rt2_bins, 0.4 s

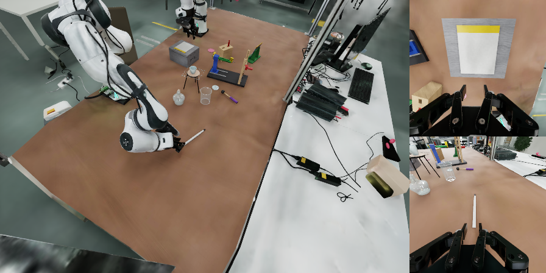R 544 -700 52, 23 68 -70, 95 -32 0, 35. L 131 131 155, 3 18 -98, -100 9 -1, 50. Camera 860 -1147 876, -22 54 -81, 89 46 7

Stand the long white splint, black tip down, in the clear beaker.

0 134 146 114 128 128 128 156 128 127 127 128 130 128 111
